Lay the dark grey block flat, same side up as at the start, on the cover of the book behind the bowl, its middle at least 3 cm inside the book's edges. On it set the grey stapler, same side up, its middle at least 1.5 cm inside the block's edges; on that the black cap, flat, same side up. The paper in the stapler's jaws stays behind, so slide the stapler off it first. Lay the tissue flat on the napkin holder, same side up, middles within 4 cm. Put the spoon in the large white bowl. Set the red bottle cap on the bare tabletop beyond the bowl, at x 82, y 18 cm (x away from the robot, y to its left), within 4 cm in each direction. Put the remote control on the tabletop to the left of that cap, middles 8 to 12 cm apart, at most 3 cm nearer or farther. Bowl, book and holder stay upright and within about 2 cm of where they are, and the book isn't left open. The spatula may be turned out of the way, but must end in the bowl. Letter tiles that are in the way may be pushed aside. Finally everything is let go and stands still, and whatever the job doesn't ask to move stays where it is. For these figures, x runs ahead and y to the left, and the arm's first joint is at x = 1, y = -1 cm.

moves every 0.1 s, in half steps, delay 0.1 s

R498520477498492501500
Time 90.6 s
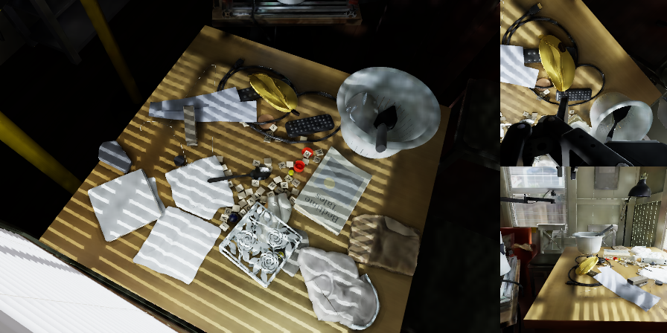C563 R510597449531595494590473533088e533539563

R494538455497482503500
R493548442495478503500
R490558431495474503491
R488562424495472503491
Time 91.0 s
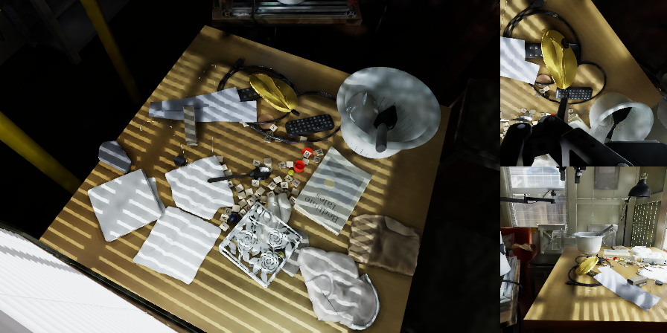C563 R510603442530595495588475541086e532537558

R487562420495470503493
R491544437496478501500
R490540433496476501495
R487538428493474502495
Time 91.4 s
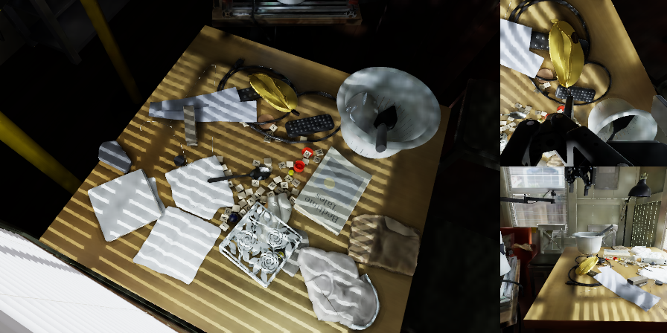C563 R509612434528596497583477552079e530535548

R486544417491472502495
R488534432494478500500
R486538430496478501500
R486540423493476502500
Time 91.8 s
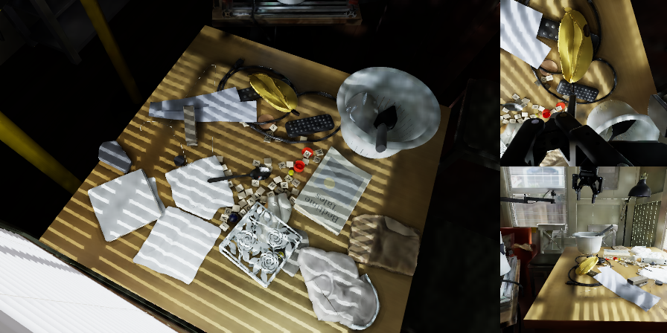C563 R508619425527596498576480561073e530534538

R484546415493472502500
R486536430495478503500
R485542427495476503491
R485544421493474502491
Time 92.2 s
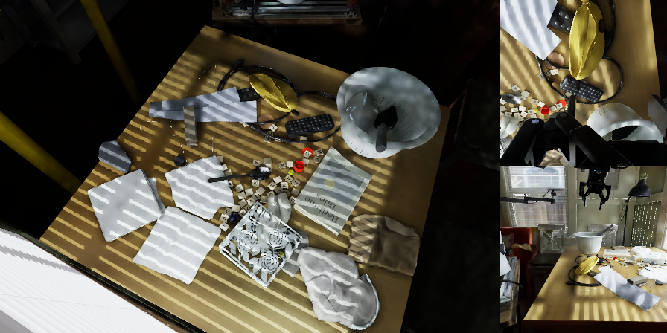C563 R507627416526596499569482570072e531534526

R484550415493472504492
R485538429495478503500
R486542425495476505495
R485544421493474504495
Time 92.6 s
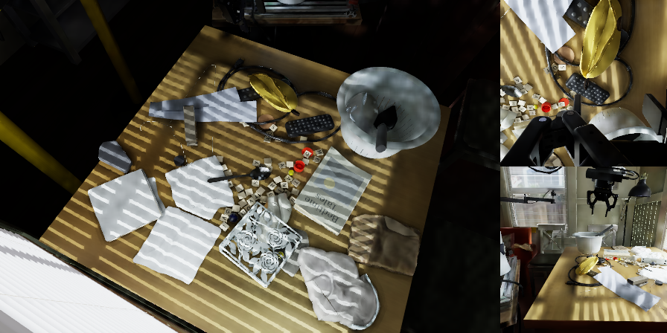C563 R506634408525597499560485578064e533535514

R483550412493472504495
R485538429495478503500
R484542425495478503495
R483546420493474504495
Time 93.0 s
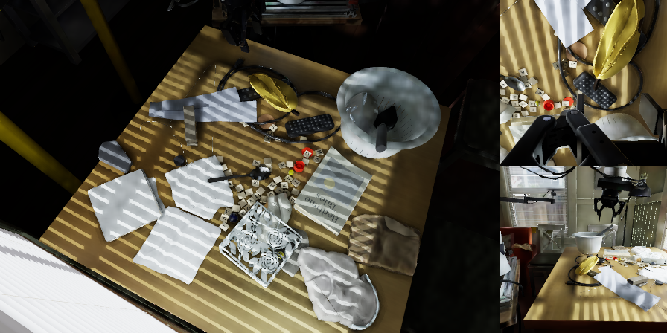C563 R505641399524597500551487585058e536539503

R481552412491472504500
R483542427493478502500
R484546425495478503495
R483548420493474502495
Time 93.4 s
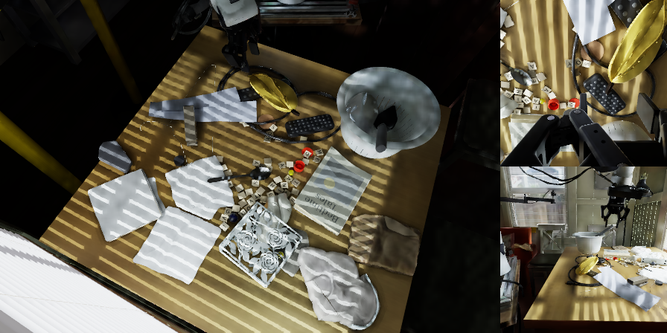C563 R504649390522598500541490591053e537544492

R482552410491472502500
R484542425493478502500
R482546422493478502500
R483548418493474502500
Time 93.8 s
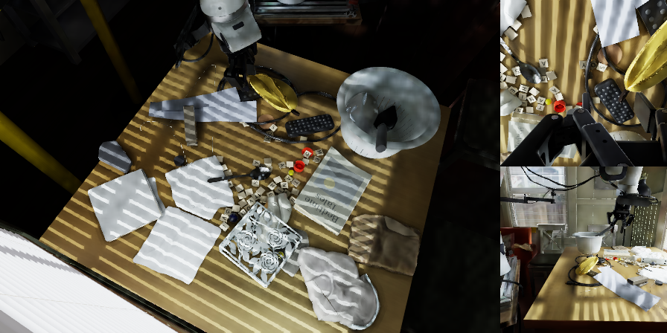C563 R503656381520598501530493595049e538550483

R484554410491472502500
R486542423492478500500
R485548421492478500491
R484550417492474500491
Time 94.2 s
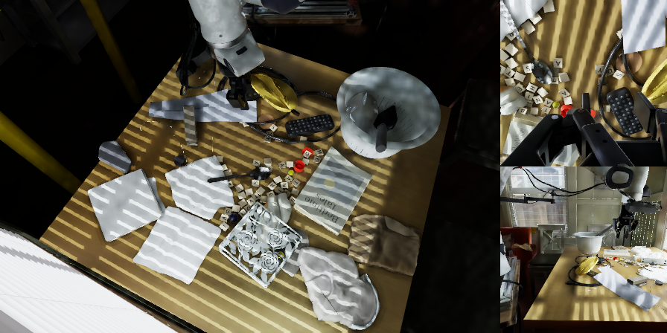C563 R501663373518598501519496598047e537558475

R484554408491472502492
R487544422492478500500
R487548420492476500495
R486550415492474500495
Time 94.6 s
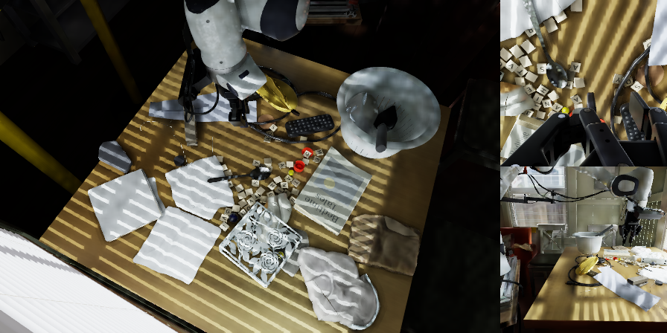C563 R500671364516599501508498600040e535567467

R486552411492472500495
R488544424494478498500
R488540432494480498495
R490534441496482499495
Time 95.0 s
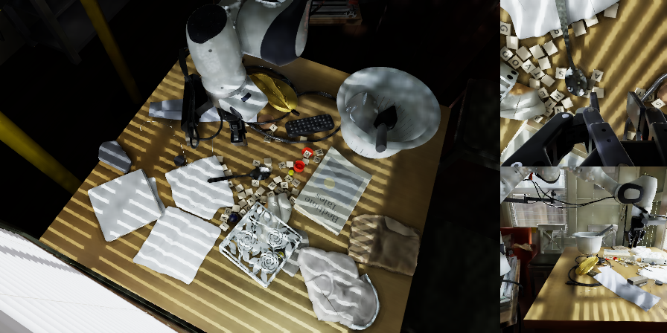C563 R499678354514599499497501600034e533577461

R492526446497482497500
R493520452497484497500
R493518459497486497500
R493514465499488498500
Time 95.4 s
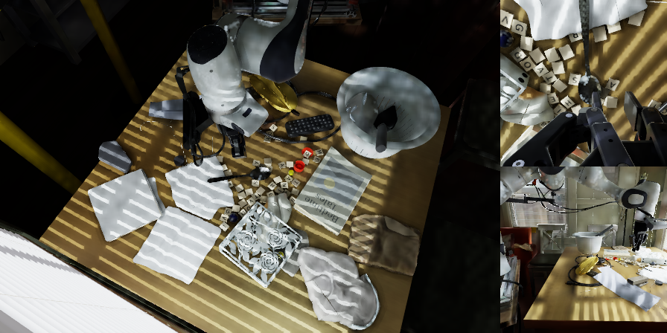C563 R498683348514599498490503599030e531585458

R494512469499488498500
R494510471499490498500
R493510473499490498500
R492510475499490498500
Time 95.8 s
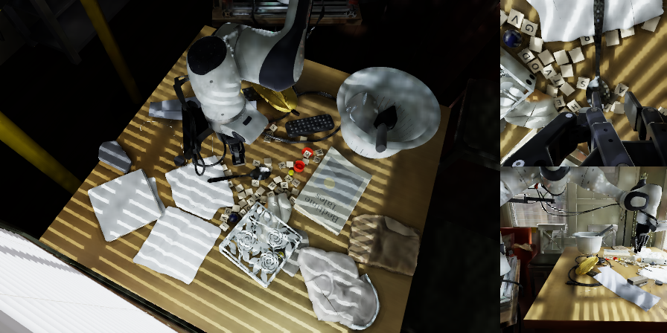C563 R498685345514599498487504599030e529590456

R493506481499492498500
R494502486499494498500
R496498491
R498496493
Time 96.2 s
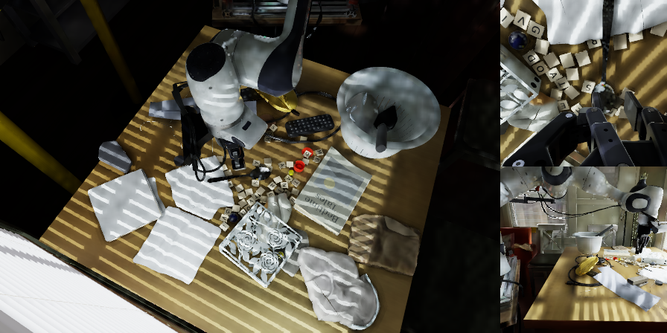C563 R497686343514599498485504599030e528594455

R497494495
R497496497
R495498496
R496500499
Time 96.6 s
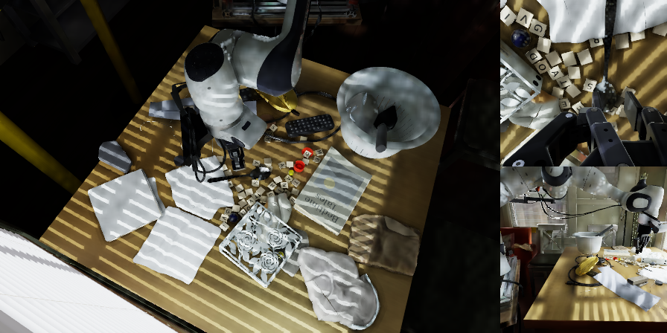C563 R497685343515599498484505599030e527595455

hold
hold
hold
hold
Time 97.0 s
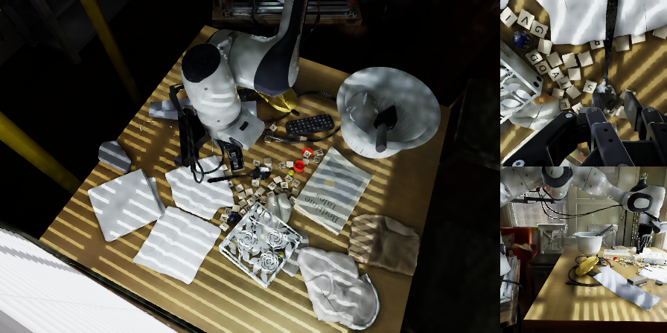C563 R497686343515599498483505598030e526596455

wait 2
R502528501
R502558501503500503500
R502570501
R499578496
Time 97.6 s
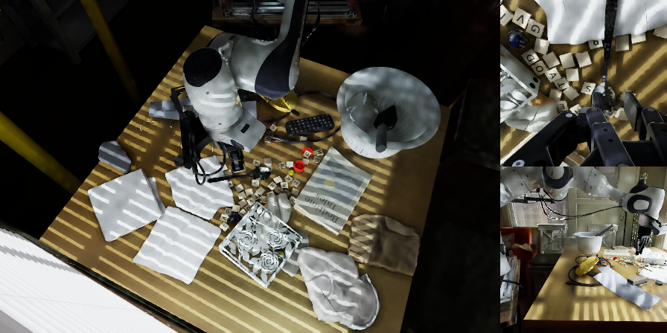C563 R498691344515599500483503598030e526598455

R498572491
R496560486
R496546484
R494536486
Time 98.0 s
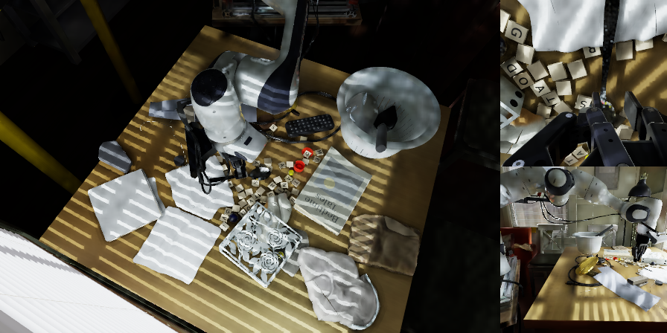C563 R498701345515599502482501598030e526604454

R494528486
R493524488e492528500
R495522488e492526500
R495520488e494524500
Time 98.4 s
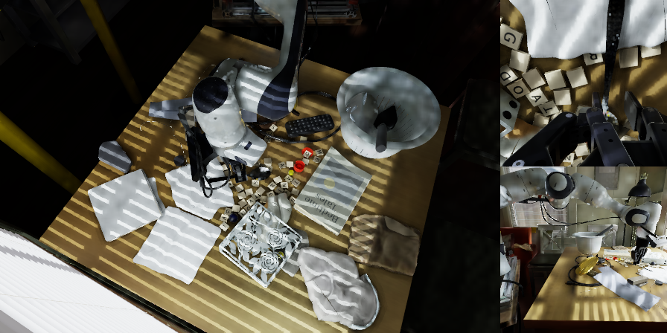C563 R498705345515599502482501598030e526607453

R495520488e494524498
R495520488e494524498
R495518488
R495512488
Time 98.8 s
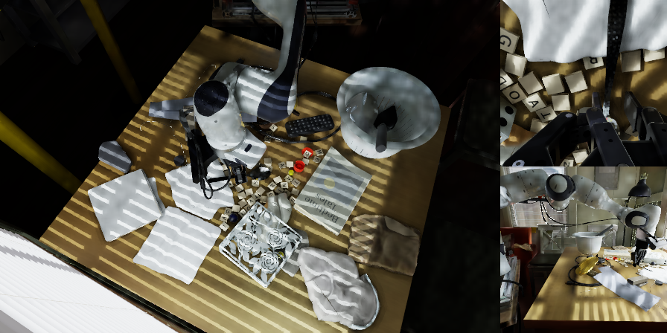C563 R498707345514599502482501598030e526608453

R497508489
R497504489
R497502489e496510501
R497502489e496510501
R497502489e496510501
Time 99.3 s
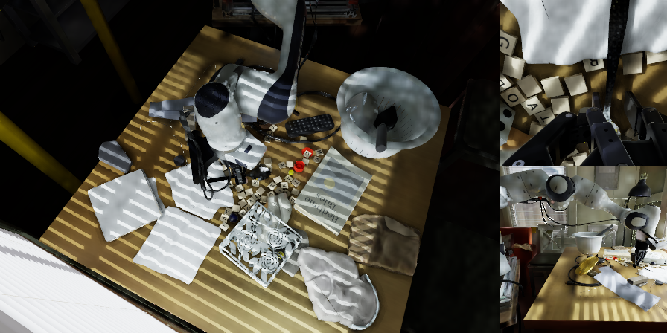C563 R498708344514599501482502598030e525609453

R496502493e496510501
R497502495
Re498510499
hold
